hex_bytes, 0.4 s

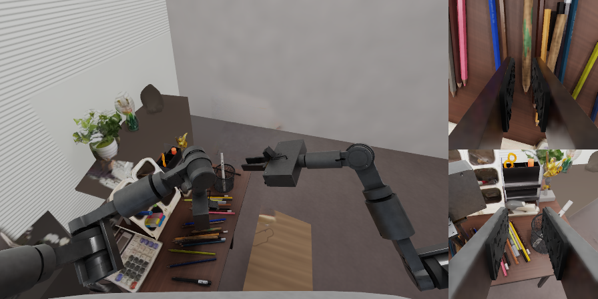R 81 503 508, -79 46 40, 44 -1 90, 27. L -72 687 406, 1 100 0, 13 0 -99, 13. Base. Camera 746, 0 65 76, 100 0 0

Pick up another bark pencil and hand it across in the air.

72C90761A7ED7F980DB4D8248209747E97F67F5DBF8008007F8
